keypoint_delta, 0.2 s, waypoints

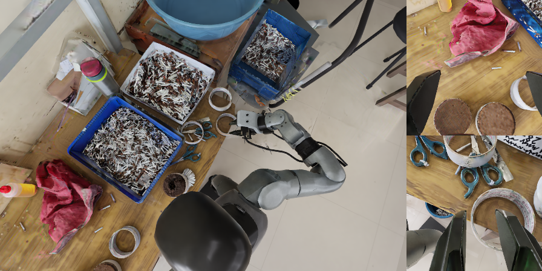R 107 725 221, -76 65 5, 6 -1 100, 26. L -356 589 -221, -31 62 72, 90 -4 43, 82. Camera 794, 1 97 26, 100 -1 0

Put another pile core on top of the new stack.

R506507499504503493505505502 L500500500504500502496500498
